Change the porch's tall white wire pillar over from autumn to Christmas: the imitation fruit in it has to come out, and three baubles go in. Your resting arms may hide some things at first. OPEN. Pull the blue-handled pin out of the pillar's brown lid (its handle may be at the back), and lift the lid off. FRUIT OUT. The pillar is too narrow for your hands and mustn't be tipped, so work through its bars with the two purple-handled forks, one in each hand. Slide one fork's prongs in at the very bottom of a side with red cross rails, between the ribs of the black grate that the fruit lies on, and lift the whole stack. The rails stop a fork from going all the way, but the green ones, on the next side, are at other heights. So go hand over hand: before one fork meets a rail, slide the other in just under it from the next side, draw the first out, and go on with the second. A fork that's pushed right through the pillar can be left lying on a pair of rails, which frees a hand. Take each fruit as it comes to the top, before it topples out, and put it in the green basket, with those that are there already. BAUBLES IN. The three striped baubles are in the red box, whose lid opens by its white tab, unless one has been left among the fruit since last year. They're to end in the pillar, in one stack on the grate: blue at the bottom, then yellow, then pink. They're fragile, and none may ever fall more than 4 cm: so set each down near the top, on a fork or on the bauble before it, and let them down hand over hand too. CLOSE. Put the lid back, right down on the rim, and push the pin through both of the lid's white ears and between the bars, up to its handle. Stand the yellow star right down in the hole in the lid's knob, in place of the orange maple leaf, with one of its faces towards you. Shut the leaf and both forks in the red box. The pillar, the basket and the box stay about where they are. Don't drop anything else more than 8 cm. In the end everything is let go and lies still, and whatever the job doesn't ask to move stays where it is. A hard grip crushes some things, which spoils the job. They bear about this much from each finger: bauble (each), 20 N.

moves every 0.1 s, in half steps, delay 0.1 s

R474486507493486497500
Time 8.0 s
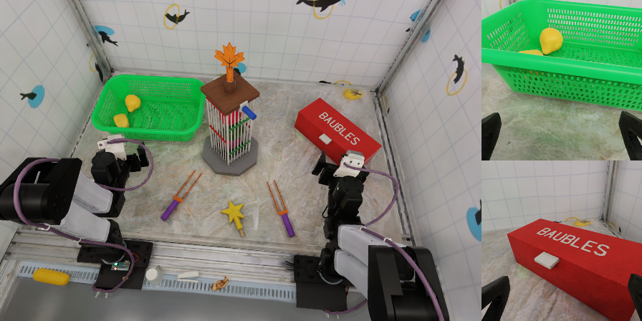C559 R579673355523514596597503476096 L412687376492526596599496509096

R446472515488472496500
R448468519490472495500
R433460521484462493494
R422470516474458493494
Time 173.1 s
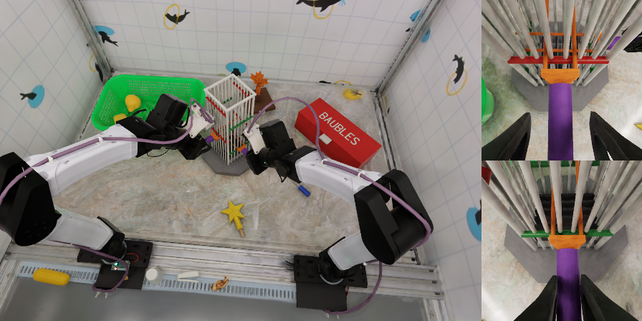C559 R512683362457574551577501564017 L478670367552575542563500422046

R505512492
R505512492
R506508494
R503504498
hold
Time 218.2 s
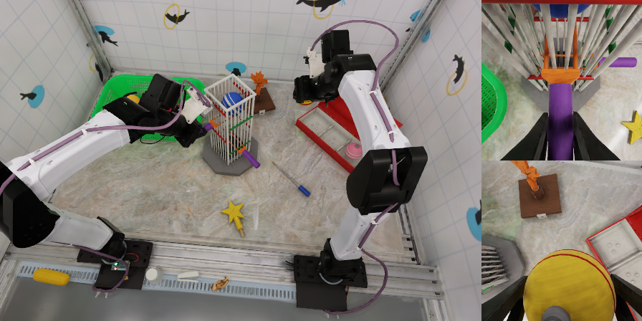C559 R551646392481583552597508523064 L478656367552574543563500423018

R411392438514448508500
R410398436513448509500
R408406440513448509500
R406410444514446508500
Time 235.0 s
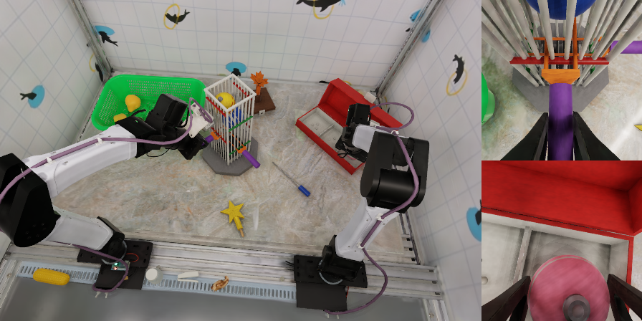C559 R605698377543584535576488436060 L477670367552574543563501423018

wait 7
R498482489494500501500
R495466477488500503500
R498438489494500501500
R500412504504500500500
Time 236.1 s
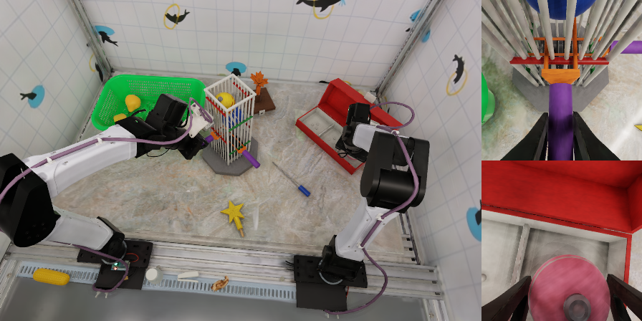C559 R605698376542585532576487436059 L477670367552574543563501423018

R502416511509500499500
R501432509511500498500
R500458500
R498472497
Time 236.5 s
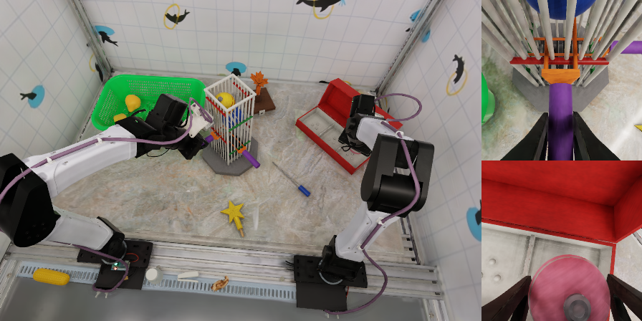C559 R605690378543584534576488436059 L477670367552574543563501423018

R498472497
R499472498
R500472500
R499476503
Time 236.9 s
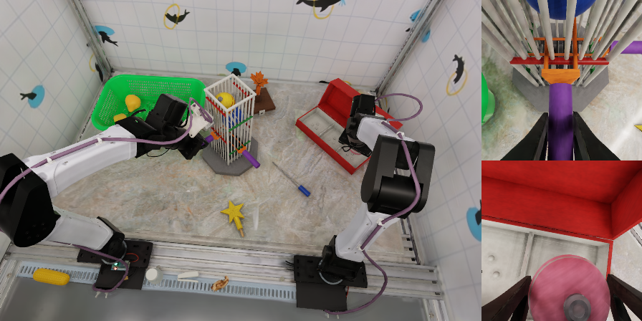C559 R605689377542584533576487436059 L477670367552574543563501423018

R500486504
R500494504
hold
hold
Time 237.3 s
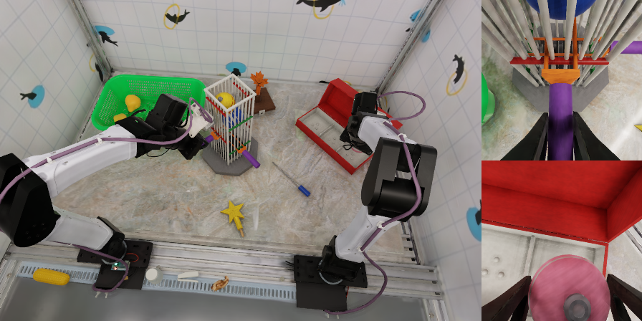C559 R605687377543584535576488436059 L477670367552574543563501423018

hold
R486494500498494501500
R472486496499488503500
R464476495499484503500
R456468497502480503500
R452472495503480505500
R451478493501480506500
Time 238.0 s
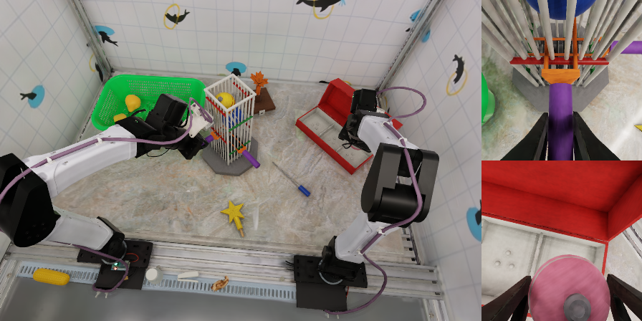C559 R602681377542583538579488440059 L477670367552574543563501423018

R451484490500480507500
R450488489497480507500
R450490489497480507500
R449490487497480507500
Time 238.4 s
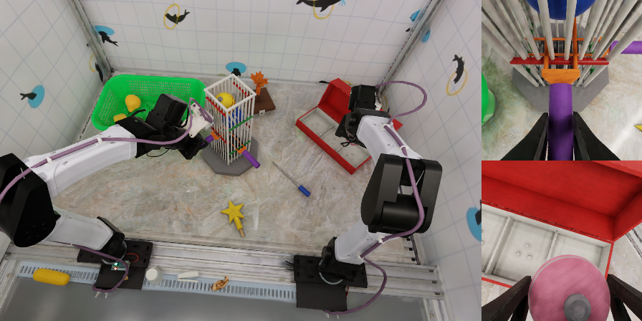C559 R596675377538581544584490446059 L477670367552574543563501423018

R447484486497478507500
R444482486495478508500
R434472482496474509500
R426460483496470509500
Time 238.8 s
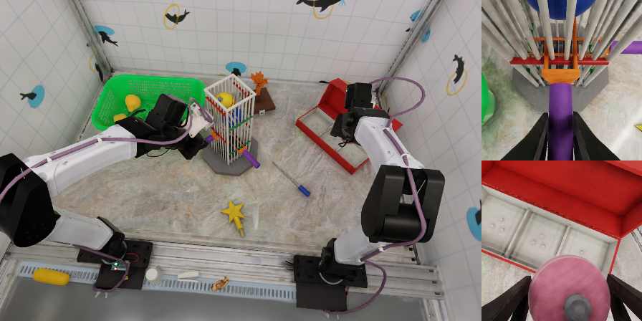C559 R591671376534582547588490453059 L477670367552574543563501423018

R411438483501462509500
R401422484503458508500
R395416483504456510500
R394416482503456508500
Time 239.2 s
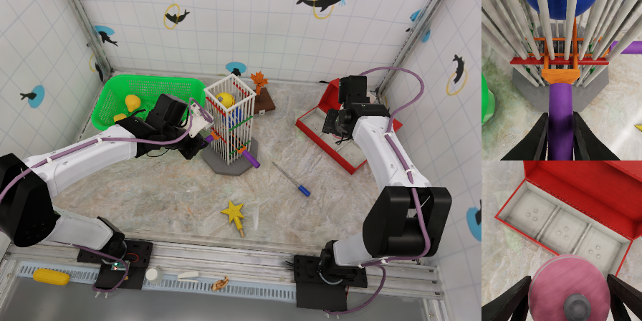C559 R578659373523581554595493469059 L477670367552574543563501423018

R395422479501456509500
R395424479500456507500
R393424480501456509500
R393424480501456509500
